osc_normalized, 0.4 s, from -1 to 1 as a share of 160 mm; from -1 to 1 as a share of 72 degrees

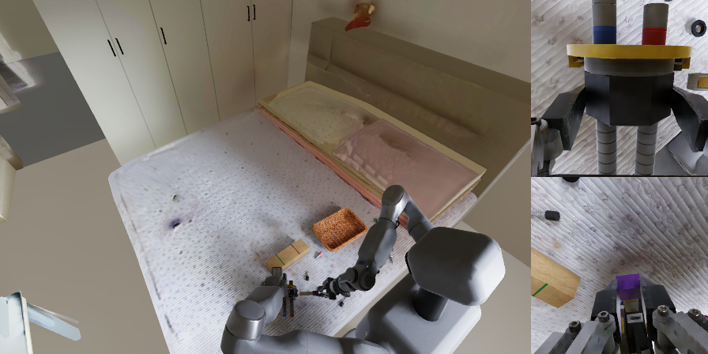R 303 31 186, 37 27 -89, -77 62 -13, 20. L 386 146 169, 10 -36 -93, -61 -76 23, 64. Camera 41 520 1495, 56 -40 -73, -58 -81 0

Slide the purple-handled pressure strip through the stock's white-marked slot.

[0.027, 0.052, 0.009, 0.001, 0.002, 0.000, 1.00, 0.000, 0.000, 0.000, 0.000, 0.000, 0.000, -0.01]
